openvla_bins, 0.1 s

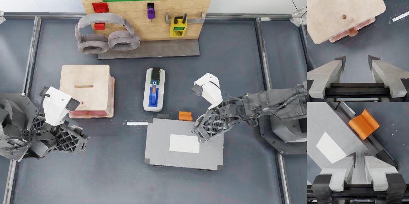R 138 73 714, -38 31 87, 71 -51 49, 12. L -229 76 664, 17 -8 98, 91 40 -12, 40. Camera 792, 1 -30 -96

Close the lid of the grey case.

128 128 128 128 128 128 48 128 128 128 128 128 128 163
